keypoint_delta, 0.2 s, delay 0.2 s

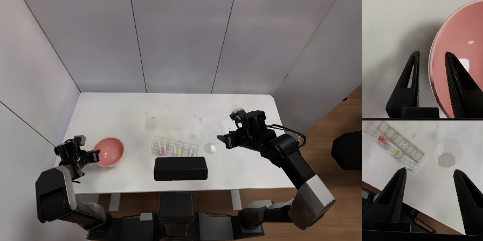R 187 676 366, -41 73 55, 89 19 42, 53. L -390 902 388, 10 72 69, 98 -17 4, 31. Camera 965, 2 84 53, 100 -3 0

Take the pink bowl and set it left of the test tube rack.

R500500500496499498504501502 L498487486522496502478504500
